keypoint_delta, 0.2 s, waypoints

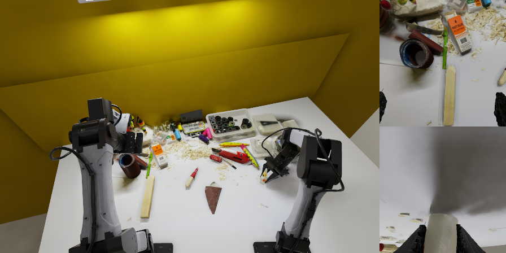R 313 832 408, -49 82 -30, 48 -4 -88, 28. L -234 548 400, 0 87 49, 100 0 0, 94. Camera 855, -2 75 66, 100 3 0

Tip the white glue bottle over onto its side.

R498495500507502497498504514
